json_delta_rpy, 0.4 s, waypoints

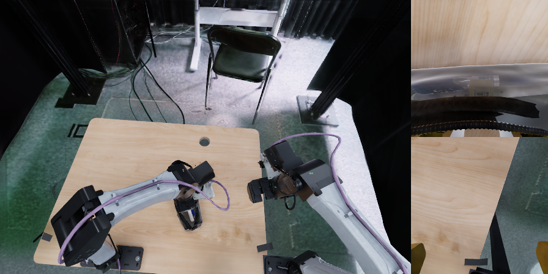R 221 -191 166, 15 8 -99, 29 -96 -4, 93. L 196 78 47, 0 1 -100, -94 -34 0, 27. Camera 24 11 828, 50 2 -87, 7 -100 2

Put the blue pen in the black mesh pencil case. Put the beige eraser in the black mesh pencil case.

{"right": {"rotation": {"roll": -0.1, "pitch": 0.0, "yaw": 0.1}, "grip": 1.00}, "left": {"position": {"x": 3.4, "y": 26.8, "z": 74.9}, "rotation": {"roll": -0.1, "pitch": -1.2, "yaw": -0.2}}}
